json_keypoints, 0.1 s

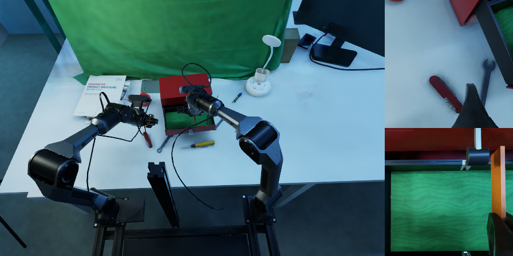R 376 -44 140, 40 4 -91, 11 -99 1, 4. L 320 150 152, 42 -27 -87, -27 -95 16, 41. Camera -199 -25 914, 54 -1 -84, -2 -100 0
{"right": {"points": [327.8, -48.5, 249.5, 374.9, -32.4, 139.7, 377.5, -55.9, 139.9]}, "left": {"points": [270.2, 182.0, 256.1, 312.1, 121.2, 156.8, 328.5, 179.0, 147.0]}}

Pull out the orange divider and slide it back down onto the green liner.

{"right": {"points": [326.1, -28.3, 244.7, 374.0, -13.0, 135.3, 376.3, -32.9, 135.4]}, "left": {"points": [287.6, 186.1, 230.2, 319.0, 136.2, 121.2, 317.8, 196.9, 110.5]}}
